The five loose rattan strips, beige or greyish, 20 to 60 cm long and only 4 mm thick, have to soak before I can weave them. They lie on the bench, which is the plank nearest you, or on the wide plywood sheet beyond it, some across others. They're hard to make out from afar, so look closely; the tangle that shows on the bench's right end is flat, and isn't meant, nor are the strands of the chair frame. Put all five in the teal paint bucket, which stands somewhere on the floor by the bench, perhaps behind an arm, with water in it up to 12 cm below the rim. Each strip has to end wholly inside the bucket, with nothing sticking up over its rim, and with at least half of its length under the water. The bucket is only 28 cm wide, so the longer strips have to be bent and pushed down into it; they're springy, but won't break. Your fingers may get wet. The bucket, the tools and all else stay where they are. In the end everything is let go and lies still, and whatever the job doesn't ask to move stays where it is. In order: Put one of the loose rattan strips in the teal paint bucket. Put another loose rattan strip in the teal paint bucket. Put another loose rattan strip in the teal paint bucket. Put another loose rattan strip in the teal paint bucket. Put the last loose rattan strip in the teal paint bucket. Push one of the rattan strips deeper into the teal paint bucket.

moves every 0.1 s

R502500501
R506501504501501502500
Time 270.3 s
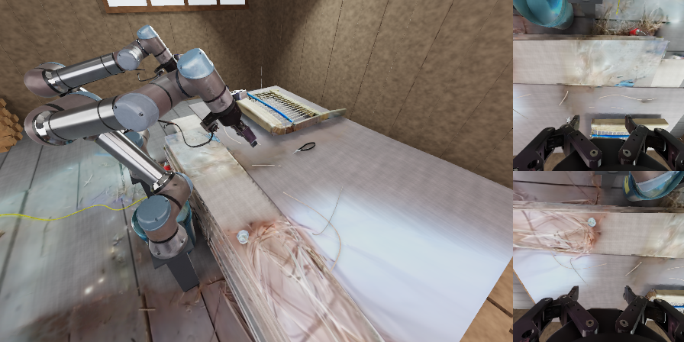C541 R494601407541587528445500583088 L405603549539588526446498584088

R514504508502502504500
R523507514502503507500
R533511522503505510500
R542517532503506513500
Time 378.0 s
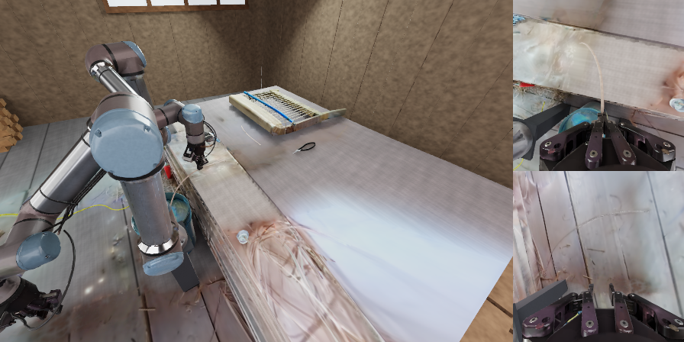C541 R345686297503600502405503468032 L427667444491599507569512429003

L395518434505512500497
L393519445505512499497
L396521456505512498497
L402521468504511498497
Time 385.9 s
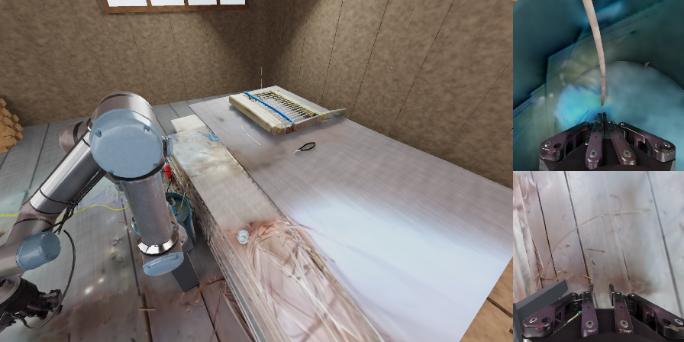C541 R345686297503600502405503468032 L369760434497597525561521424003

L500525502
L500525501501499500497
L500525501
L500523501
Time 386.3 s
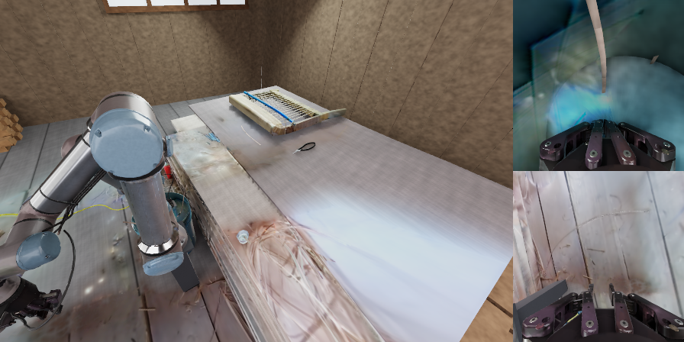C541 R345686297503600502405503468032 L369766434497597526562522424003

L499520503501506502497
L499517504502514504497
L499515506502521507497
L499513507503526508497
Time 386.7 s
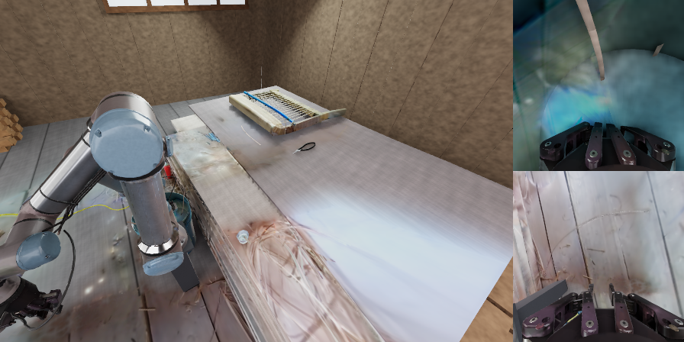C541 R345686297503600502405503468032 L369770435497596527554525420003

L499513507503528509497
L499512508503529510497
L499512508503530510497
L499512508503530511497
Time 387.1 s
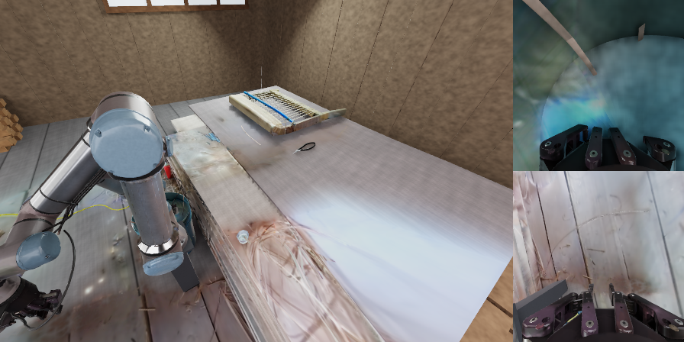C541 R345686297503600502405503468032 L369773437497595531531530410003

L499512508503530511497
L499512508503530511497
L499513508503530511497
L499513508503530511497
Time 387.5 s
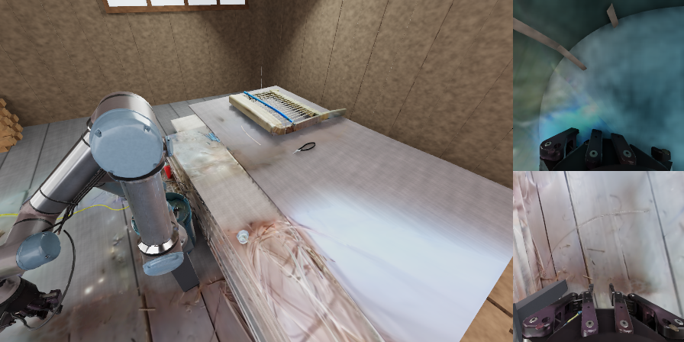C541 R345686297503600502405503468032 L369775439496594534505534406003

L499513508502530512497
L499512508502530512497
L499512508502530513497
L499512508503530513497
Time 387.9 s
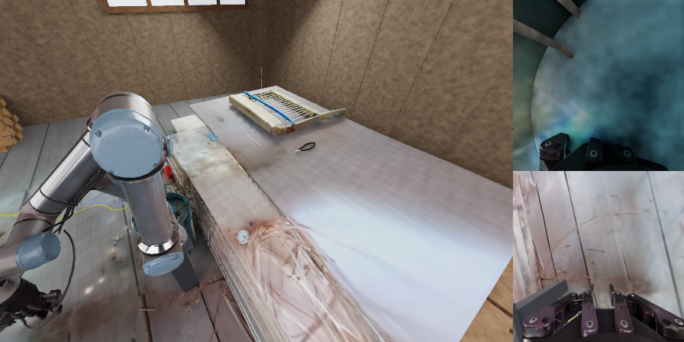C541 R345686297503600502405503468032 L368778441496593537478535409003

L499512508503529513497
L499512508503529513497
L499512508503529513497
L499512508502529514497
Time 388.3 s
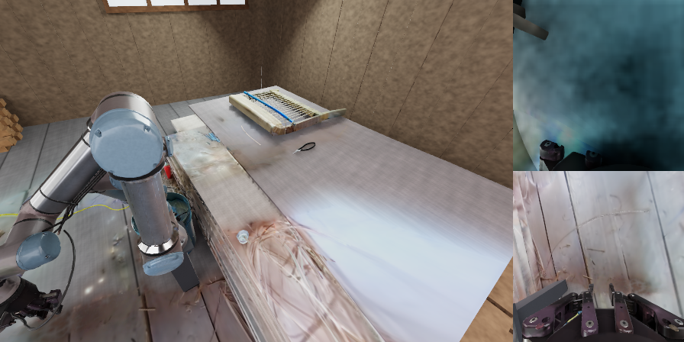C541 R345686297503600502405503468032 L368781443496591540453534418003

L499513508502529514497
L498513508502529514497
L499513508502529514497
L499512508502529515497
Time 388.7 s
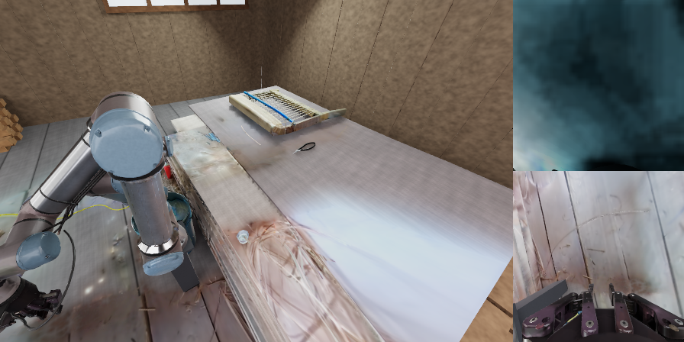C541 R345686297503600502405503468032 L368784445495590543431528433003

L499509506502522511529
L499507504502515508529
L499504503501508505529
L499503502501504502529
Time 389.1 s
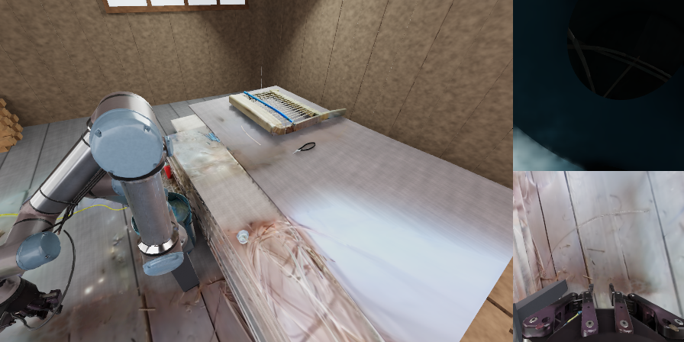C541 R345686297503600502405503468032 L368785446495589545420524445020

L499502501500502501519
hold
hold
hold
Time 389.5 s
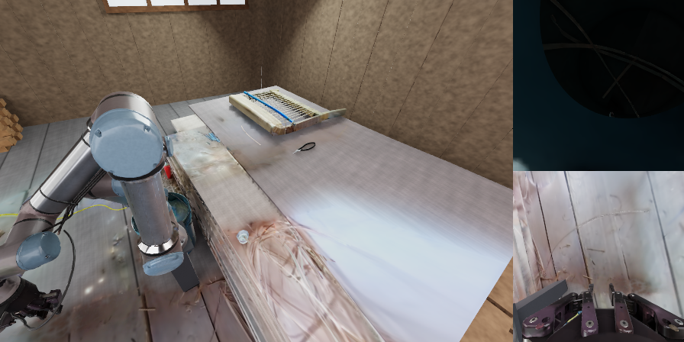C541 R345686297503600502405503468032 L368786446495589546419523446032

hold
hold
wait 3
L501477492
L502455485
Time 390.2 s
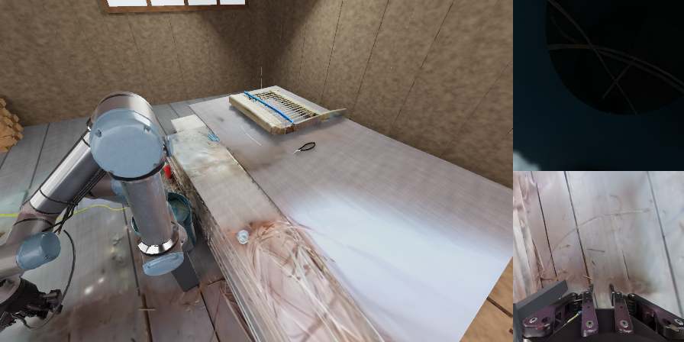C541 R345686297503600502405503468032 L368784445495589545419523446032

L503433479500498500500
L504419476499496499500
L504411477498492497500
L503430484498492497500
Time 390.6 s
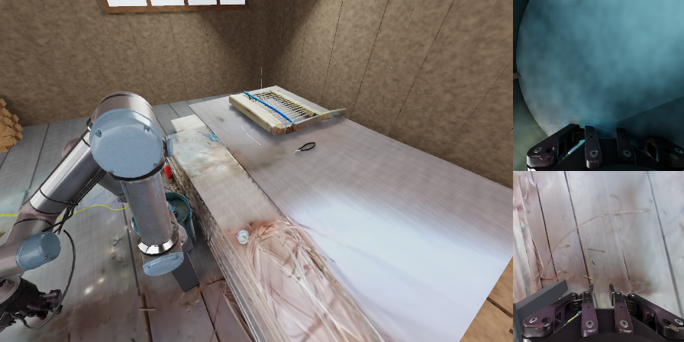C541 R345686297503600502405503468032 L369767439495589544421523443032

L502428486497489496500
L502426490496484494500
L501419490494479492500
L501413492493475490500
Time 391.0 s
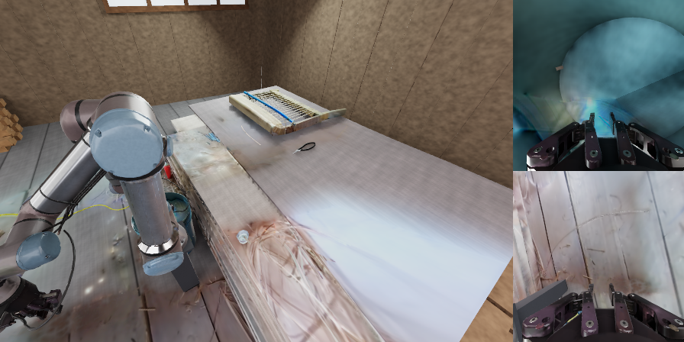C541 R345686297503600502405503468032 L369749436494591541430525433032

L501411493492472489500
L501410494492471489500
L501409494491470489500
L501409494491470489500
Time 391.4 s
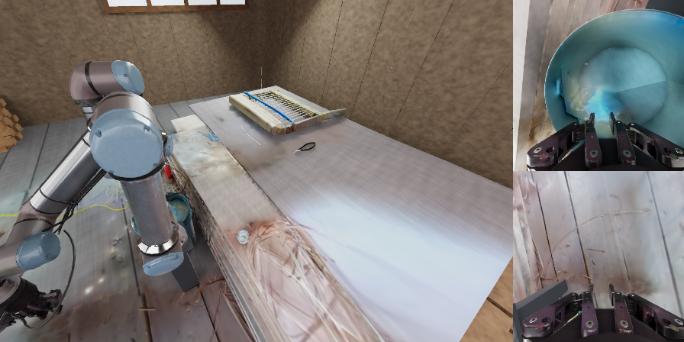C541 R345686297503600502405503468032 L369728434494594533450525417032

L502409494491470488500
L502409495491470488500
L502409494492470488500
L501430496494477491500
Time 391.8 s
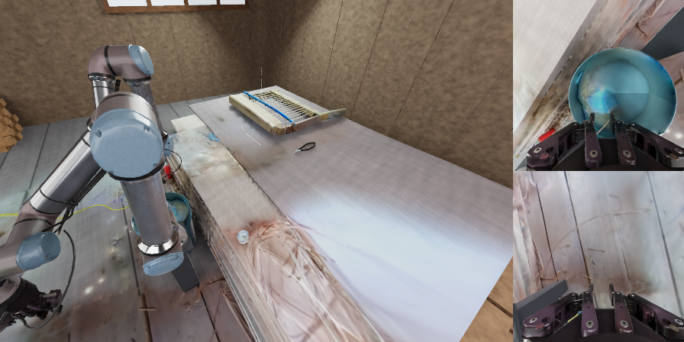C541 R345686297503600502405503468032 L369706432496597524474523406032

L501452498496484494500
L500473500497491497500
L500486500498496498500
L500494500
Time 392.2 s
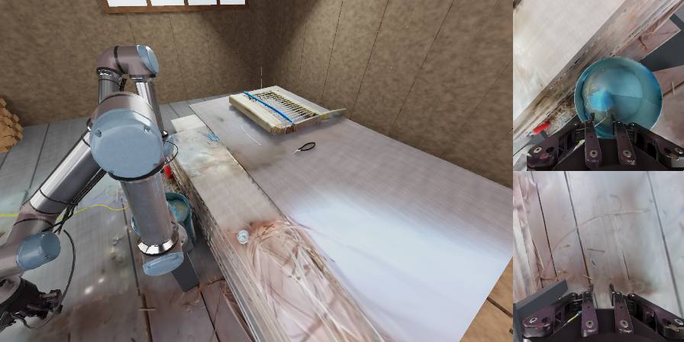C541 R345686297503600502405503468032 L369697432497598521485521403032

L501497500
hold
hold
hold
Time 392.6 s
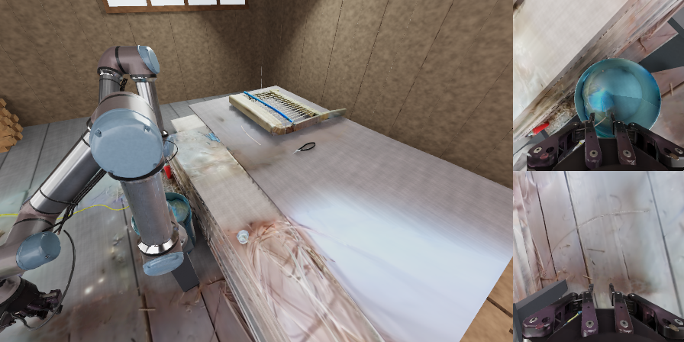C541 R345686297503600502405503468032 L369696432498598520486520403032

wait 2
L501500499501499500500
L506498496500497500500
L513494491500493500500
L524490485499488500500
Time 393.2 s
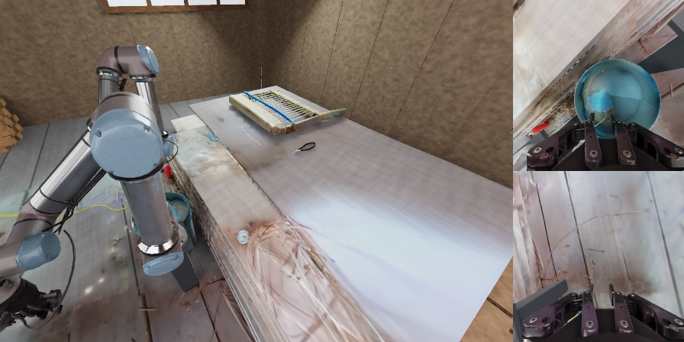C541 R345686297503600502405503468032 L371696431497598521487520403032

L537486479499483500500
L551482475498478500500
L567480473498474499500
L584479475497469499500
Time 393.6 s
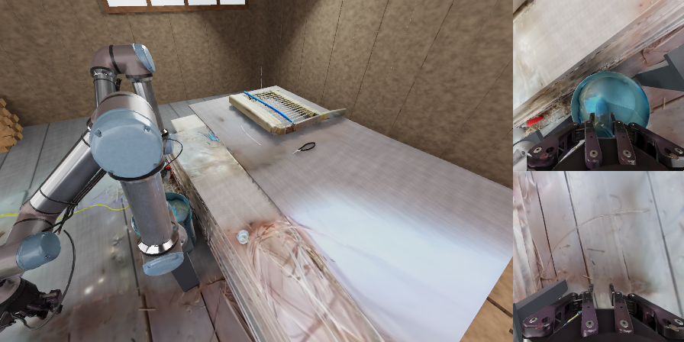C541 R345686297503600502405503468032 L382692425495598519504519402032

L602479480497466498500
L621481489497462498500
L639483503497459498500
L612488508498468498500
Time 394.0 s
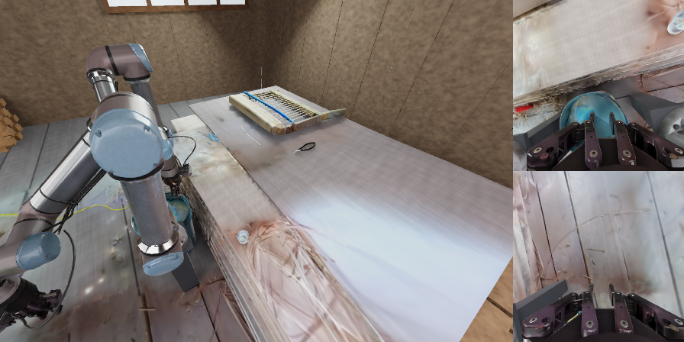C541 R345686297503600502405503468032 L408687421491599514533516407032

L624492524498466498500
L635496544498463498500
L610498540498470498500
L625501562498466497500
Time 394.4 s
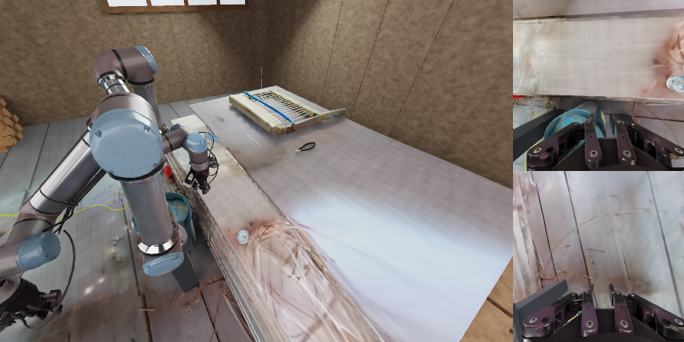C541 R345686297503600502405503468032 L438686427490599509557514419032

L592502551499475498500
L609505576499470498500
L582504562499477498500
L601509592499470498500
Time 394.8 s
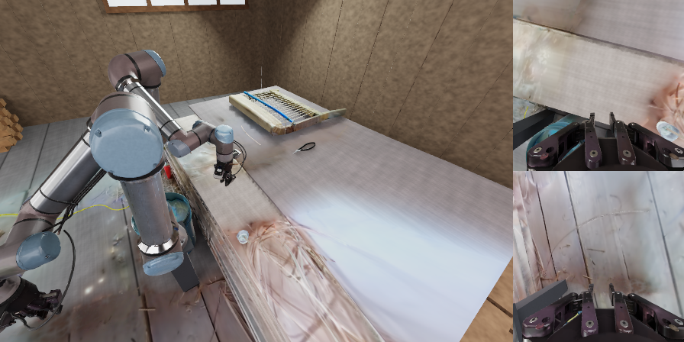C541 R345686297503600502405503468032 L462687442490599506574512434032

L576507575499477498500
L592512609499470497500
L569510588499477498500
L580516625499471497500
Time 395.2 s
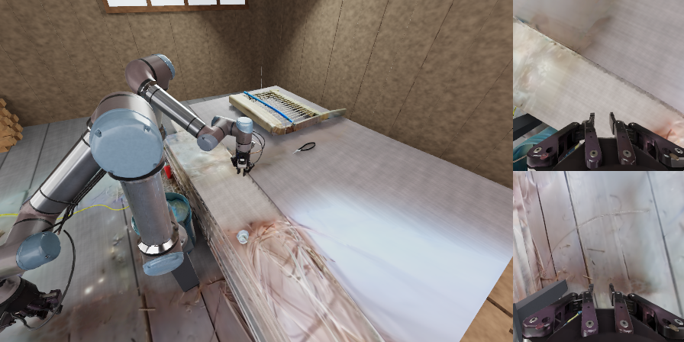C541 R345686297503600502405503468032 L482689464491600503587510452032

L559513599500478498500
L566519637500471498500
L548515608500478498500
L549522646500472498500
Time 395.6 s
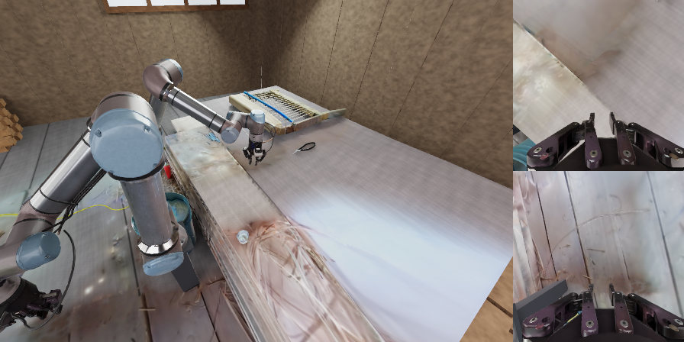C541 R345686297503600502405503468032 L498693491492600501595508471032

L535517615500478498500
L532524651500473498500
L521519618500479498500
L515525652500474498500
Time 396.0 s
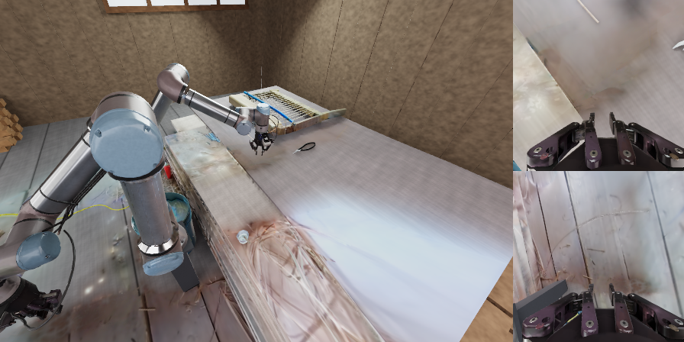C541 R345686297503600502405503468032 L506698523494600500599506491032

L508520617500480498500
L499526648500475498500
L496520614500481498500
L485526641501477498500
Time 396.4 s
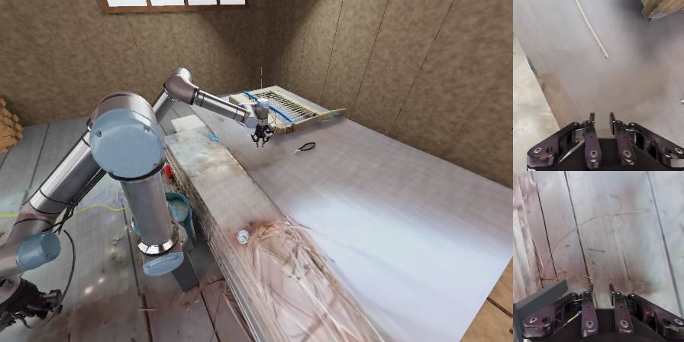C541 R345686297503600502405503468032 L508703554496600499600504509032

L485520607501482499500
L474525630501479498500
L477519599501484499500
L466524617501481499500
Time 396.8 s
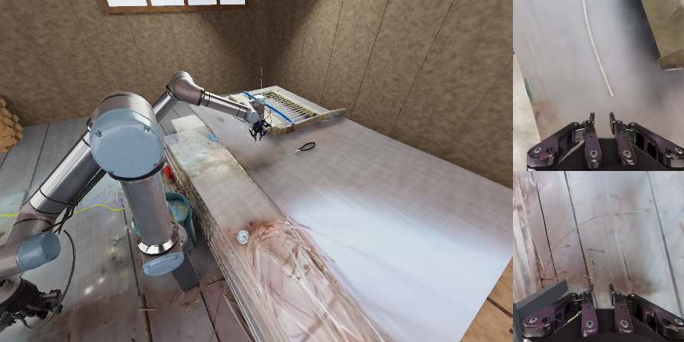C541 R345686297503600502405503468032 L503709582497600499597503525032

L456526625501479499500
L463521601500483499500
L456522603500483499500
L455521594500484499500
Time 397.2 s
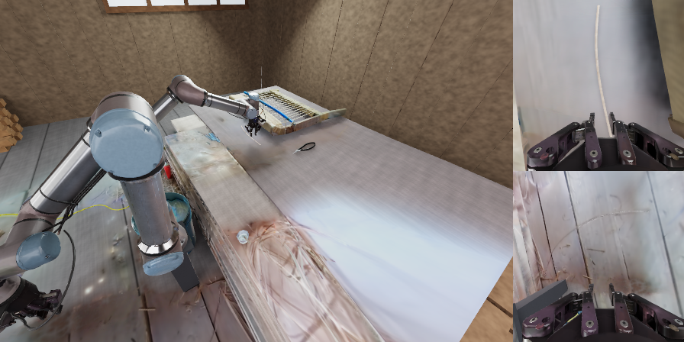C541 R345686297503600502405503468032 L494714609498600499592502539032

L457520584500486499500
L464516567500488499500
L475511545500492499500
L485506526500495499500
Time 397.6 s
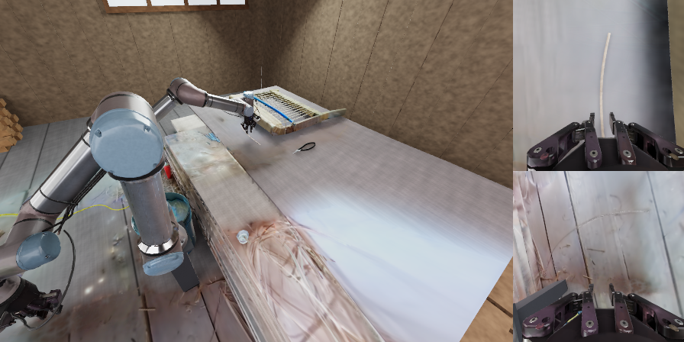C541 R345686297503600502405503468032 L485718626499600500588501548032

L492503513
L496502506
L498501503
hold
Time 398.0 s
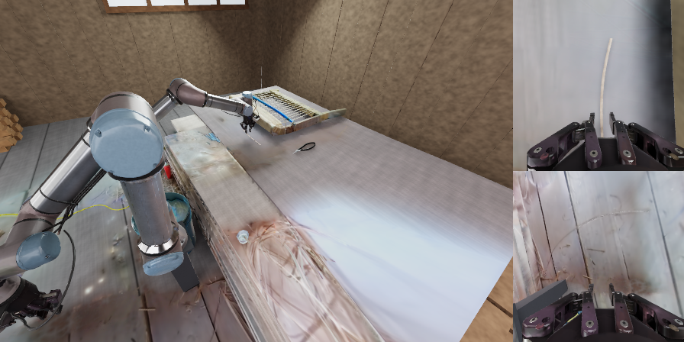C541 R345686297503600502405503468032 L484719628500600500587500549032

hold
hold
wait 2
L500501499500500501483
L500502499500500501483
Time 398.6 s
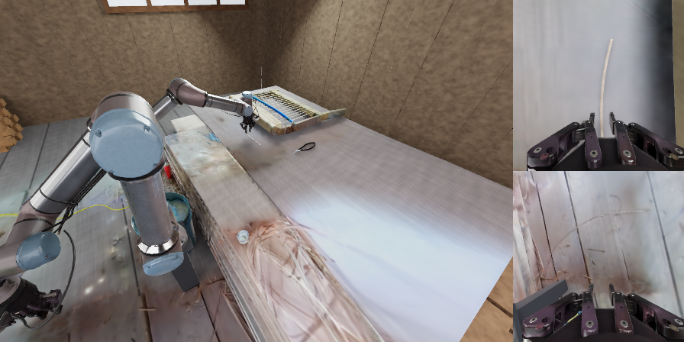C541 R345686297503600502405503468032 L484719628500600499587500549032

L500503499500500500483
L501503499
L501503499500500500493
L501503499
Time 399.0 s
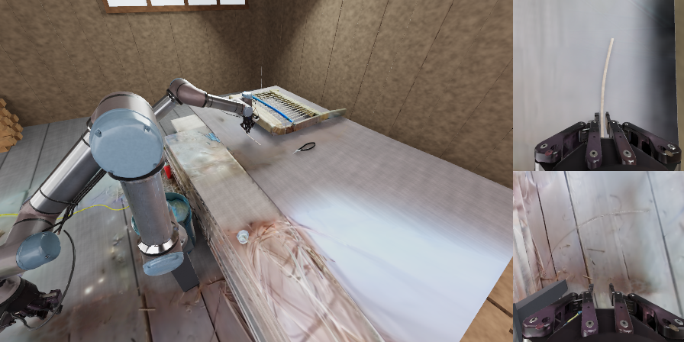C541 R345686297503600502405503468032 L484720628500600499587501550015

L501504499
L501504499
L501503499
L501502499
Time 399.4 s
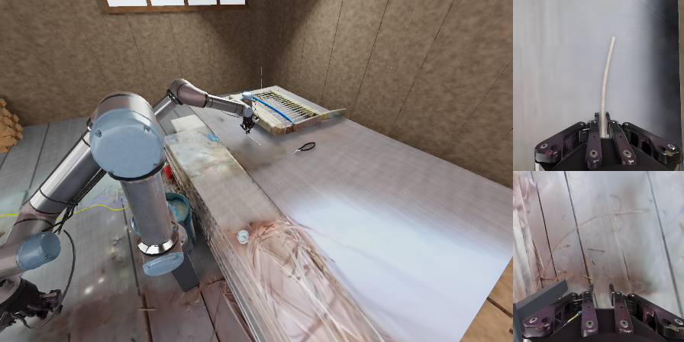C541 R345686297503600502405503468032 L483721628499600499587501550015

L502502499
L501503499
L501504499
L501504499
L501504499
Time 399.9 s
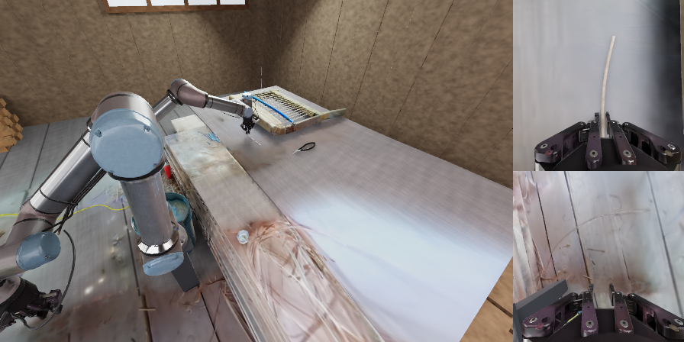C541 R345686297503600502405503468032 L483722628499600499587501550015

L501504499
L501504499
L501504499
L501504499
